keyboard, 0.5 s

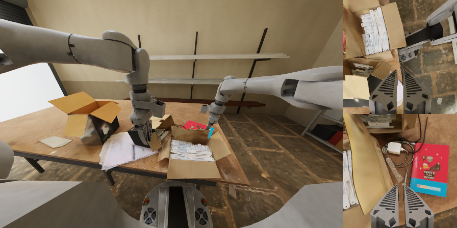R 261 455 594, -17 98 7, 45 1 90, 18. L -117 321 355, 0 100 0, -30 0 -95, 18. Base. Camera 566, 0 45 89, 100 0 0

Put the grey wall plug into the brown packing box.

R> d26 f45 w2 k3 e11 l1 x1 L> x1
